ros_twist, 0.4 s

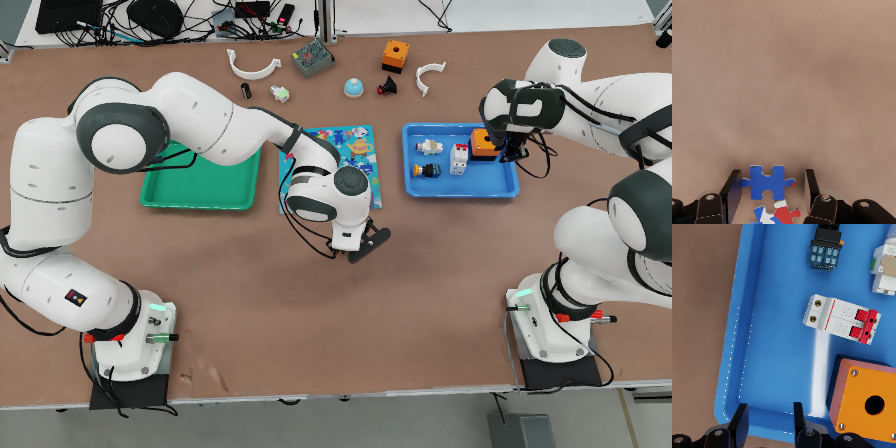R 370 -449 152, 0 0 -100, 99 14 0, 36. L 181 -30 13, -1 0 -100, -56 83 1, 49. Camera -233 9 1076, 41 0 -91, -4 -100 -1

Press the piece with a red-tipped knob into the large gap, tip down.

right_twist: {linear: {x: 0.000, y: 0.000, z: 0.000}, angular: {x: 0.00, y: 0.00, z: 0.00}}
right_gripper: {position: 0.036}
left_twist: {linear: {x: -0.001, y: 0.002, z: -0.004}, angular: {x: 0.00, y: 0.00, z: 0.00}}
left_gripper: {position: 0.049}
